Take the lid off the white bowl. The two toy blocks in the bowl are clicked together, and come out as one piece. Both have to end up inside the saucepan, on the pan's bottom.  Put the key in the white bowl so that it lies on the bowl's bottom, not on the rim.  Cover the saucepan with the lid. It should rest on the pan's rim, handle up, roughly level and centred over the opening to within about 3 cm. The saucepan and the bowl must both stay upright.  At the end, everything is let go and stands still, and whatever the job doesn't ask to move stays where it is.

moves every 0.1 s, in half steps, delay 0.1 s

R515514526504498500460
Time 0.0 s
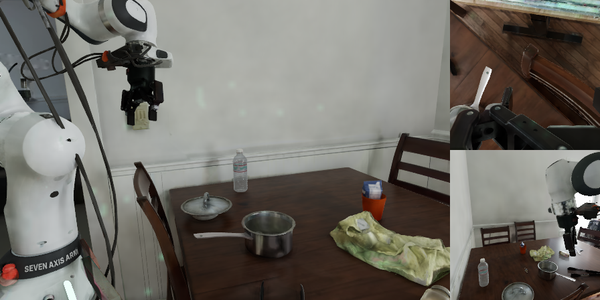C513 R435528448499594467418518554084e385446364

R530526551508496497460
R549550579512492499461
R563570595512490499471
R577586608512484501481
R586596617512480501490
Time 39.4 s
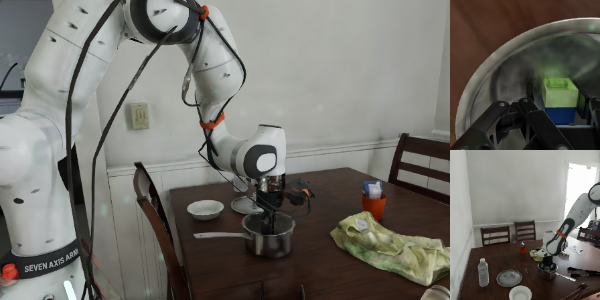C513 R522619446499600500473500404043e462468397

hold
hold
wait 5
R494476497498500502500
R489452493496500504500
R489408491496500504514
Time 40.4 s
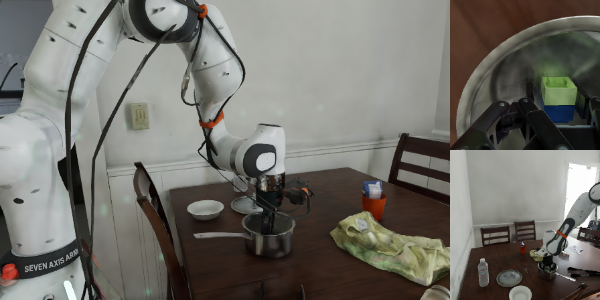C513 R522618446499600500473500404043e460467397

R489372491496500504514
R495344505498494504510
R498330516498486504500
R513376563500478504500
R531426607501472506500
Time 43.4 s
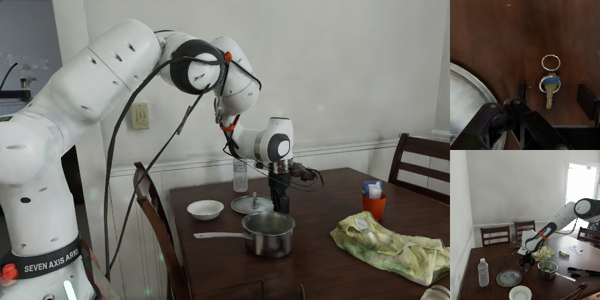C513 R538619485500600501512501401056e471488411

R504516504
R502508504
hold
hold
hold
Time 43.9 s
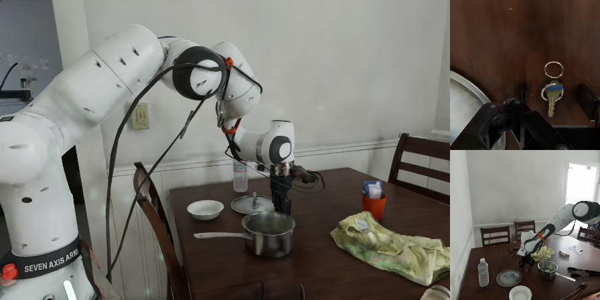C513 R539621485500600499513499401056e472491412

R496500498
R496500498
R496500498
R496500498
R496500498
R496500498
R496500498
R496500498
R496500498
R496496496500502502495
R496494496500500502495
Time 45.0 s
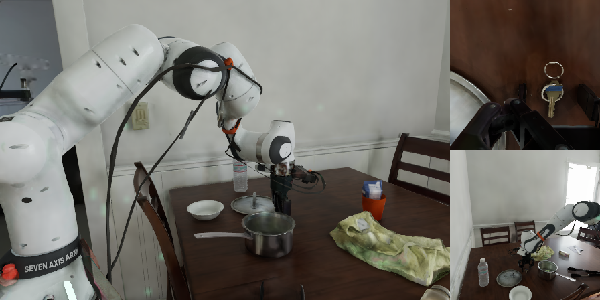C513 R539621485500600500512500401055e472491412

R496494498500500500460
R496496500502500500460
R489476495500500502460
R483456492498500504462
R460422499496508504472
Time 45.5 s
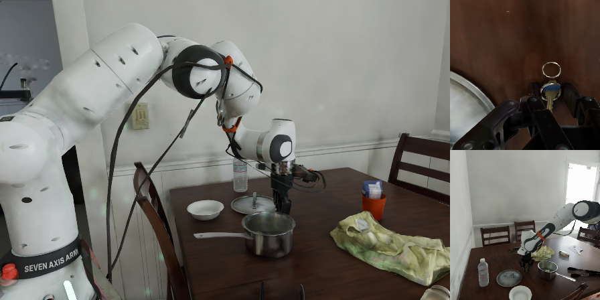C513 R539620485499600500512500401026e471490412

R438390505498518502476
R402382526500534498476
R373388537501548494476
R346414540501558492490
R332436542503566492490
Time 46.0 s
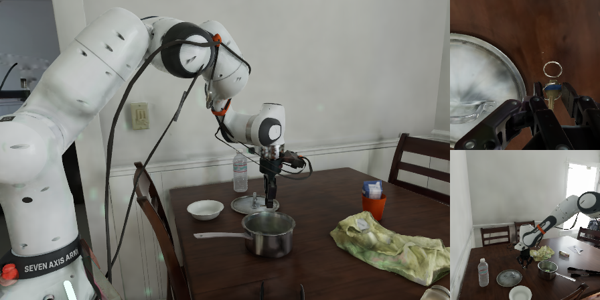C513 R527606491497600501496501400024e464479412

R323454537501572492490
R324462531501574494490
R330468526501574494490
R338472525501572494490
R361498520501562494490
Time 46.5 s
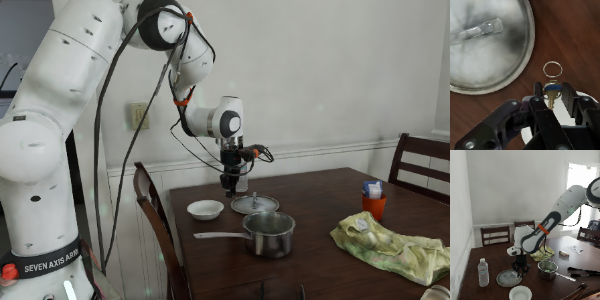C513 R493601501498600501455500411024e450467417

R381520518501554494490
R423544509503542494490
R454556505504532496490
R484556502504522496490
R501552506504514496490
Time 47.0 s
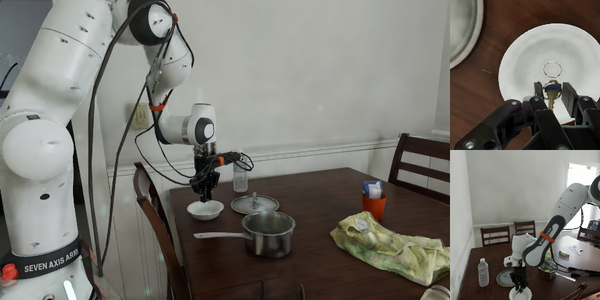C513 R472608504498600501432499427024e442465422

R507542509503510494490
R508534513503506494490
R508524515503502494490
R508516517503500494490
R510512519503500492490
